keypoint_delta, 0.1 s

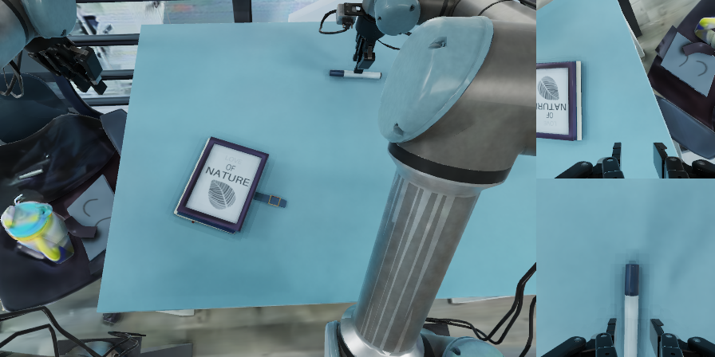R 250 707 653, 0 100 -1, 5 1 100, 38. L -335 539 436, 23 97 -7, -92 24 30, 36. Camera 756, 1 91 41, 100 -1 0

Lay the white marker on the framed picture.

R503531496499501496500501505 L500500500496501501504499499
